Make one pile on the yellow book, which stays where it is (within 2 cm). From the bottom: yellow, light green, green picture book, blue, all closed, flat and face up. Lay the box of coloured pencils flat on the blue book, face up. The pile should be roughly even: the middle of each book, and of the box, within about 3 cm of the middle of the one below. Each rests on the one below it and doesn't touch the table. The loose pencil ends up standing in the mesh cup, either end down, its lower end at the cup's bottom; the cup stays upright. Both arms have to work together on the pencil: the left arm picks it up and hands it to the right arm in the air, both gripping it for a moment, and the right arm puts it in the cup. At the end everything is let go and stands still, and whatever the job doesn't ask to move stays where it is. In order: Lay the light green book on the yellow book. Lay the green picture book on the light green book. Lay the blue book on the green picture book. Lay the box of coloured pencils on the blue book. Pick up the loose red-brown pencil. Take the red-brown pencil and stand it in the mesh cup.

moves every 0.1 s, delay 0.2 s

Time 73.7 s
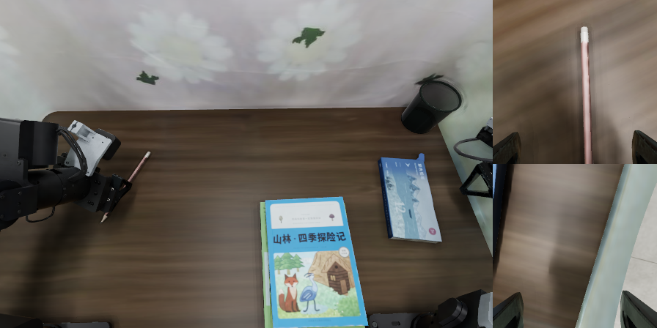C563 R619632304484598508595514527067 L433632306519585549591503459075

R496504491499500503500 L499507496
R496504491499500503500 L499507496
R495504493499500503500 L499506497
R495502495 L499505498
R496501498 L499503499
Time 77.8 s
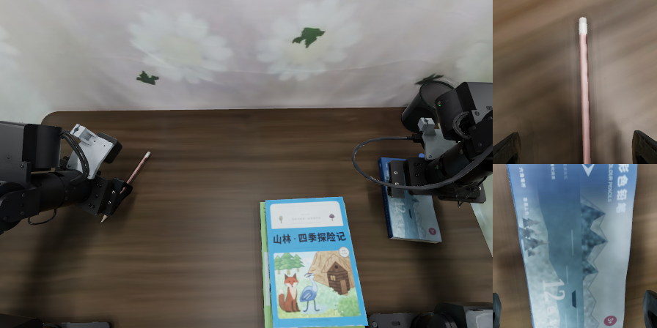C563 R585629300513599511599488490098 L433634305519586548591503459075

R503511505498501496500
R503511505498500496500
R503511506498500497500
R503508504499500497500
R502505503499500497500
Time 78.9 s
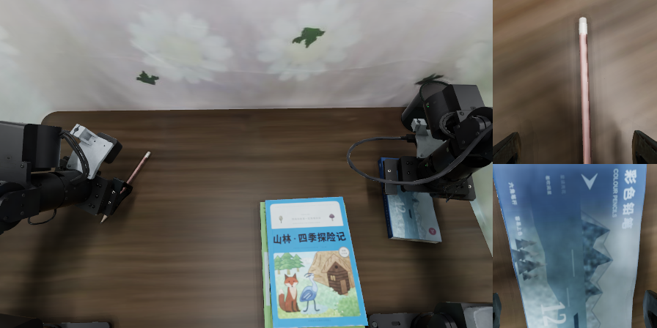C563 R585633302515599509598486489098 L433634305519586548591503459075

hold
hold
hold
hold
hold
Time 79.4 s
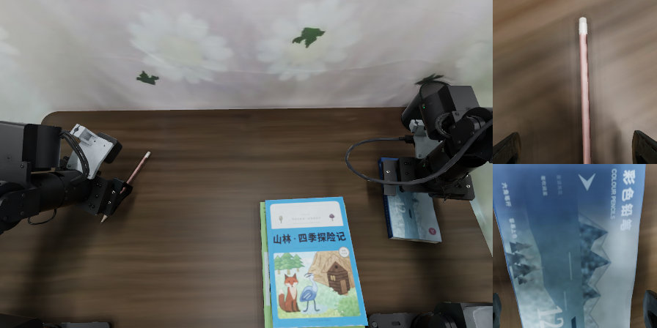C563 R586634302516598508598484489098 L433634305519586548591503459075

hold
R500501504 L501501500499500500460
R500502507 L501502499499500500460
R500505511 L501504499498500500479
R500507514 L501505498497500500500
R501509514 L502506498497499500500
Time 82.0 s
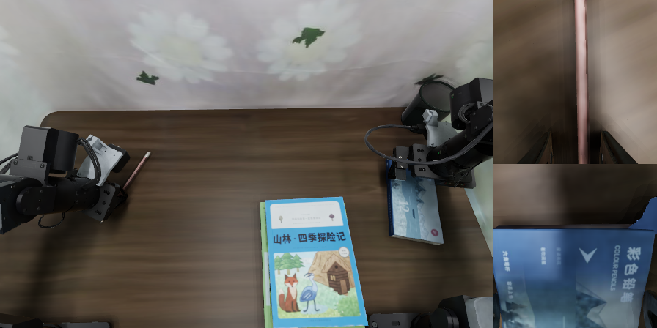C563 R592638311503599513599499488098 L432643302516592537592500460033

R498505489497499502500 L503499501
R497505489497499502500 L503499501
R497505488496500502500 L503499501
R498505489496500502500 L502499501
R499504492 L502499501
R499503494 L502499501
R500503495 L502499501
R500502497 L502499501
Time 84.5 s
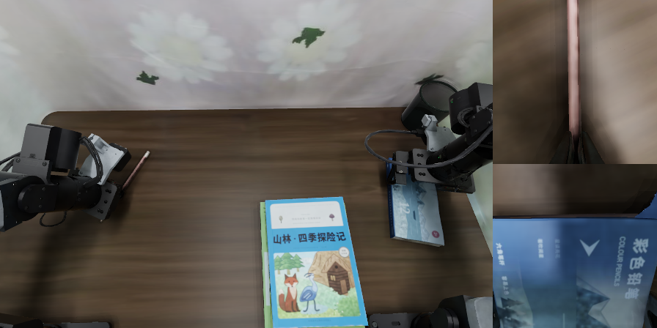C563 R592639308501599511599500488097 L433642302517592536592499460006

R502478510509500498500 L500481507509500500494
R501484508507500499500 L499481507508500500494
R501485507506500499500 L499484506507500500494
R501485507506500499500 L499487505506500500494
R501487507506500499500 L499487505506500500494
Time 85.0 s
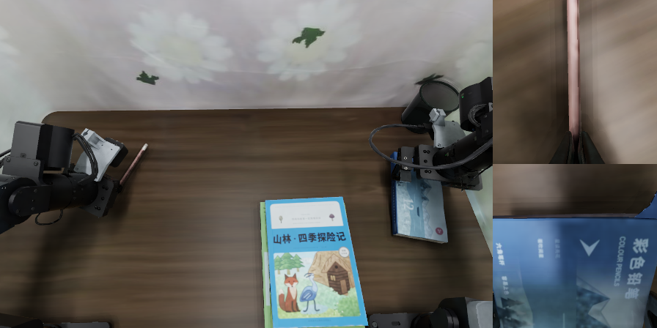C563 R592634310503598517599500488097 L433638304517589542592501460006

R501488506505500499500 L499486505506500500494
R501489506505500499500 L499486505507500500494
R500490506505500499500 L499487505506500500494
R501490506504500499500 L499490504505500500494
R500492505504500499500 L499493503504500500494
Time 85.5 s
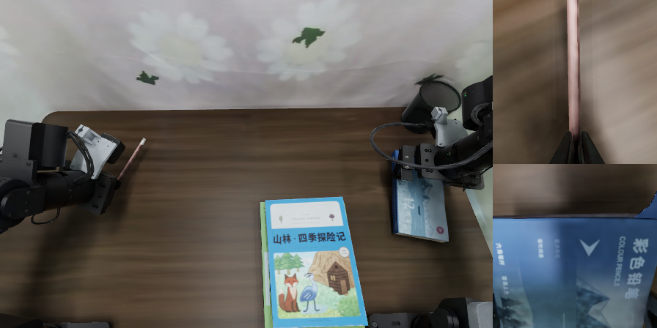C563 R592633310503598519599499488097 L434635305518587546592502460006

R500495504 L499494503503500500494
R500496503 L499494502503500500494
R500498503 L499494503503500500494
R500499502 L499494503503500500494
R500500502 L499495502
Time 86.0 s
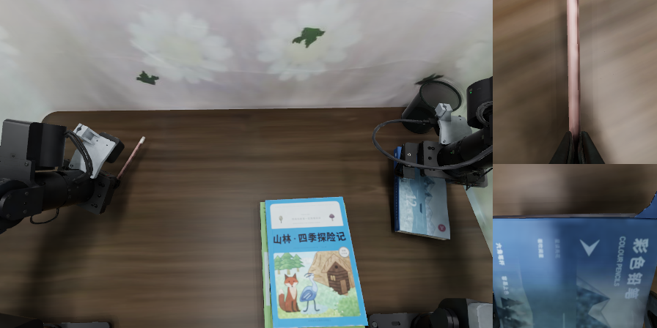C563 R592631311503598522599499488097 L434634305518587547592502460006

R500500502 L499497502
L499498501
hold
hold
hold
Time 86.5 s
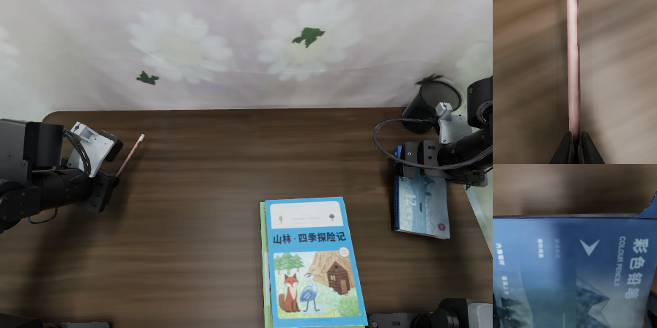C563 R592631311504597522599499488097 L434633306518586548592503460006

hold
R494495497499499500500 L508498500503500499494
R488491493 L516496499505500498494
R478483488498499500500 L527495495506500496494
R471478485498499500500 L533499490506500494494
R472477485 L532500490505498494494
R472477487500501498500 L532500489505497493494
R471478487500501498500 L532500490506497493494
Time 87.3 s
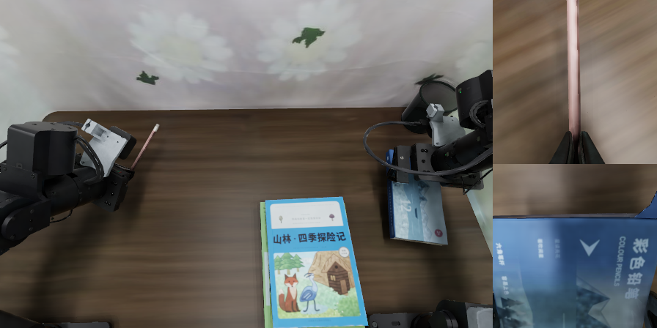C563 R584627306502598519600500492097 L444627308526577558589504455006

R469477487500501498500 L533500490506497493494
R480481493501503498500 L519505491502495496494
R479482493501503498500 L518505492503495496494
R475484490500503497500 L523504493505496496494
R468482486500502498500 L530503492506497495494
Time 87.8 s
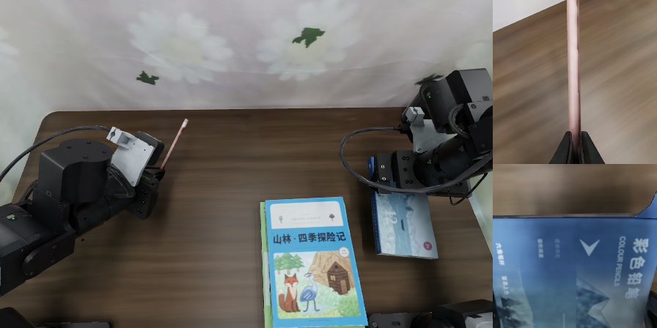C563 R571620299502599517600498496097 L461622306535564568588502453006

R478485492501503498500 L517511493501496498494
R478487492502504498500 L515512494501495499494
R474489489501503498500 L521508495504496498494
R467489484500502498500 L529505493506498496494
R477489491501504499500 L517509495503497499494
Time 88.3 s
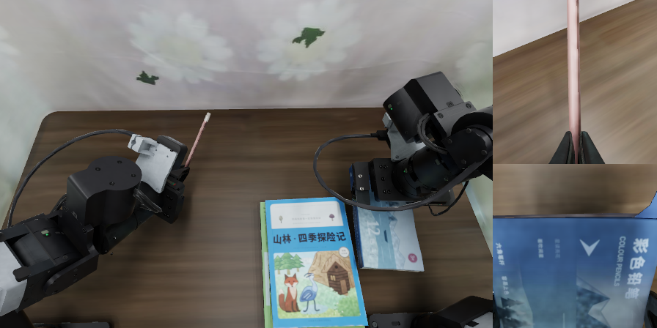C563 R558617292503599514600496501097 L476617305543551575587500450006

R477493491500504499500 L515509496503496499494
R473496488500503498500 L520505498505496498494
R466498484498502497500 L528503497507498497494
R476499490499503497500 L518504499504497499494
R477503491499504497500 L513501501503497499494
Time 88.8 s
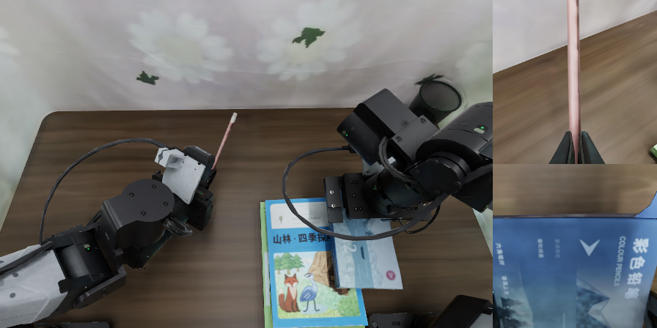C563 R545615285503599513600496504097 L488616303547539579586500449006

R474505489499503497500 L511499502503497498494
R471506487499502497500 L513499502503498498494
R479504491500503497500 L510502501
R484506495500504498500 L506503501
R486509498501503499500 L503503501
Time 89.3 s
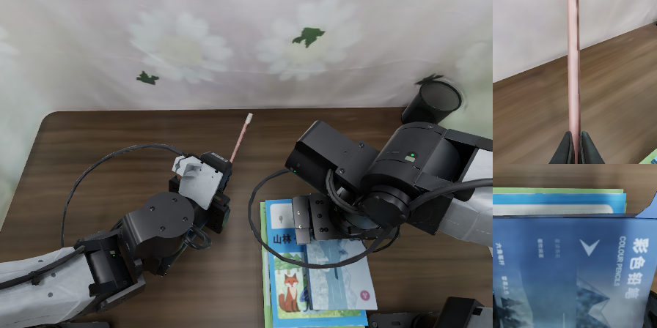C563 R535618278506599510600494506097 L493615303548534581586500449006

R486510499 L502504501
R489510498 L502505501
R495509498499502497500 L502505501
R498510499499502497500 L502505501
R500511500500501497500 L502503500
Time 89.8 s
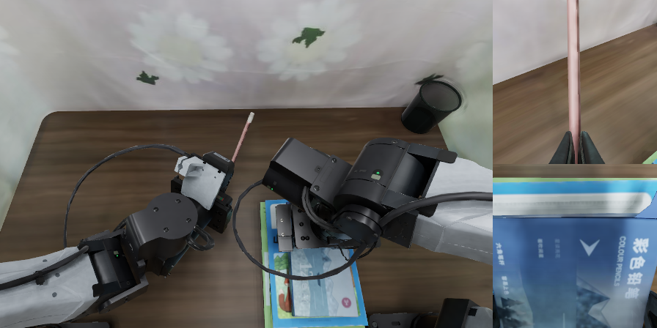C563 R530620277505599511600495504097 L493615303547534581586501450006

R501513499500501497500
R503516497499501496500
R505514497498501495500
R505512498499500495500
R504511498499500496500
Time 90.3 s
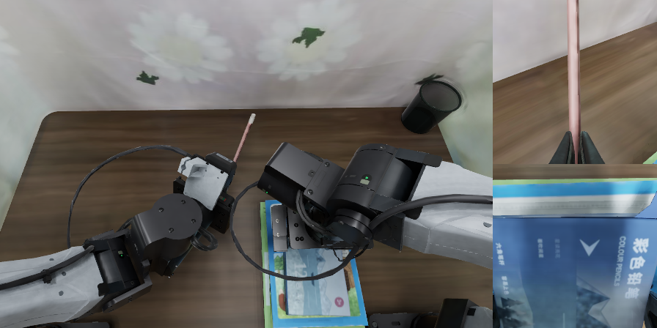C563 R529623277504599511600496503097 L494615303546534582587501450006

R505510498499500496500
R505509498499500496500
R505508498499500496500
R504508498499500496500
R504508498499500496500
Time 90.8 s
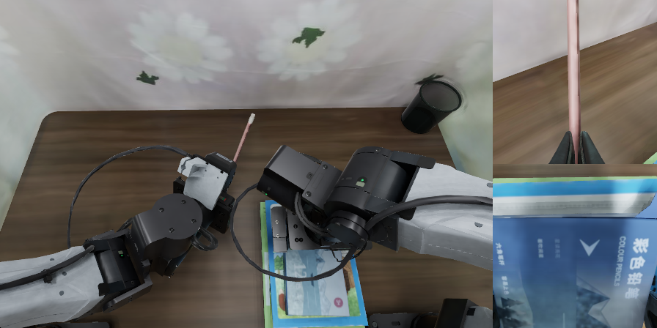C563 R529624277504599511600496503097 L494615303546534582587500450006

R504506499499500496500
R503503500
R502501500
hold
hold
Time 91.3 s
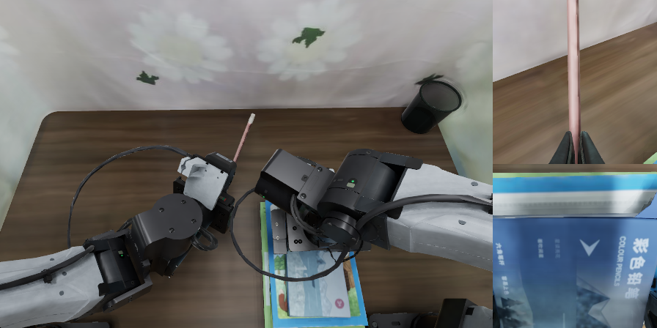C563 R530626277507599510600493504097 L494615303546534582587500450006

hold
R501500500500500500514
hold
hold
hold
hold
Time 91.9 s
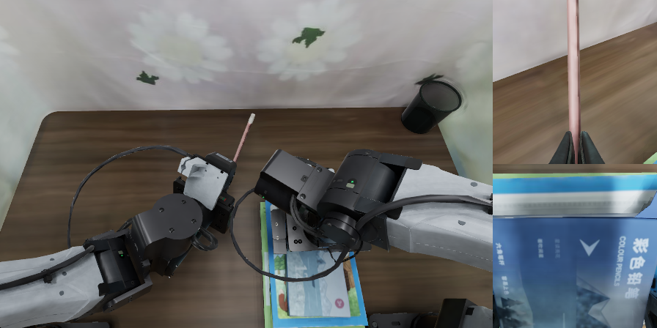C563 R530626277507599510600493504098 L494615303546534582587500450006

hold
R500499500
R499495500501500502500
R498491501503500504500
R498489501503500505500
R498487502504500505500
R498490501503500504500
R498493501502500503500
R498495500
R498495500
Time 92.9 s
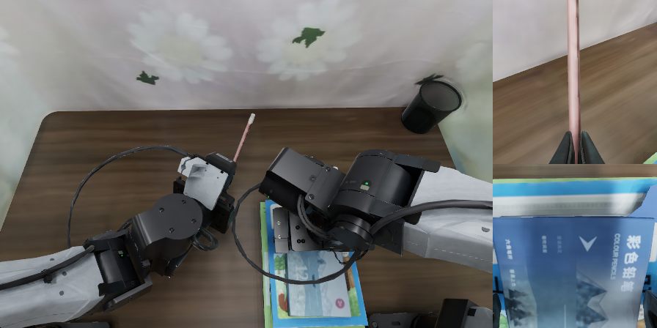C563 R530623277504599513600495504098 L494615303546534582587500450006

R498495500
R498495500
R498496500
R499498500
hold
hold
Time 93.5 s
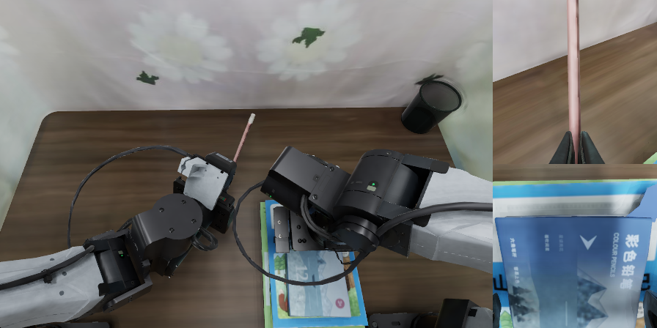C563 R530622277503599514600497503098 L494615303546534582587500450006

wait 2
R499497501500500501462 L506498500502500499494
R498494501501500502462 L511497500503500498494
R495487508501501504483 L514495500504500497494
R491481514500502506500 L513494501505500497494
R485473523500503508500 L507495501504499499494
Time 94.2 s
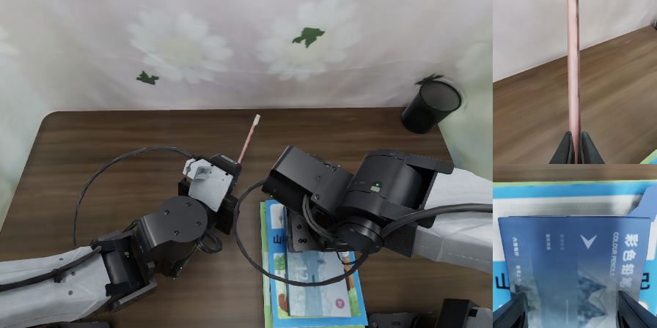C563 R530621277501599515600498503061 L497615303548532582586500449006

R481468530499504509500 L502498501
R483474526498503507500 L499497502
R483478526496502506500 L498498502
R482478528495503506500 L498498502
R480476532495503507500 L498499502
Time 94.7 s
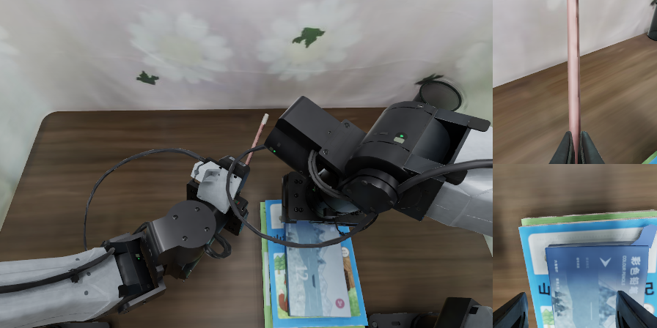C563 R525611286494599515600507497061 L500614303549529582586499449006

R479475533496503507500 L499499501
R480475533495503507500
R479476534495503508500
R479477535495503508500
R479477534495503508500
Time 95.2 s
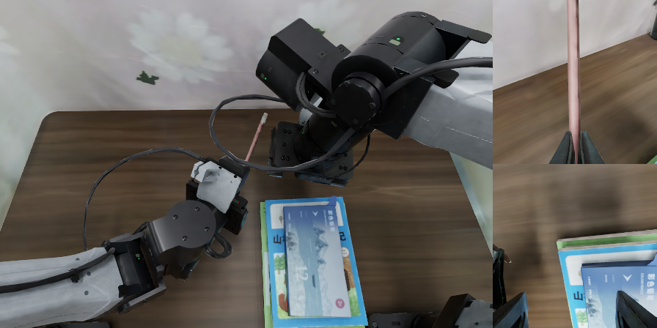C563 R519601298488598512599513490061 L499614303548529583586501450006

R481481530496503507500
R481487529496503507500
R482493527496503506500
R486498521496502505500
R489507515496502504500
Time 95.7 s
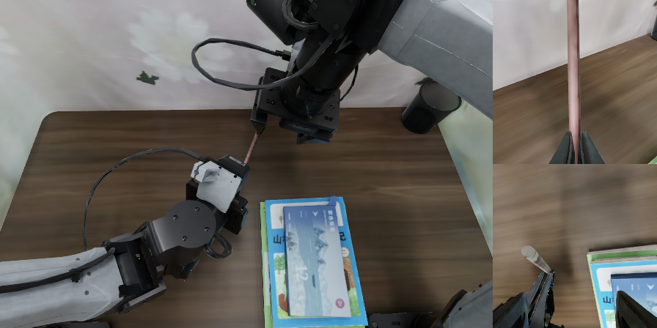C563 R511592311481598510596520483061 L499614303548528583587501450006

R491511511497501503500
R493512510497501503500
R493513510498501503500
R495515508498501502500
R497518505497501500500
